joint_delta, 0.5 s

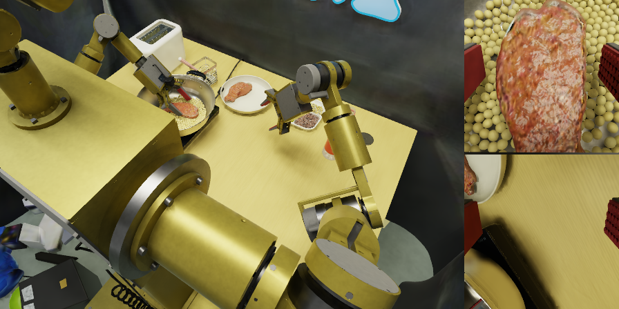R joints -52 91 -135 88 40 -85 -95, 543 -67 131, 16 52 -84, -48 -70 -52, 77. L joints -105 -94 97 -111 -35 107 51, 464 229 83, 16 -61 -77, -97 -26 0, 73. Camera -91 -343 863, 49 32 -81, 55 -84 0

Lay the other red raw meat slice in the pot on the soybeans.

R497498501499504502493501 L475498500485495529469502
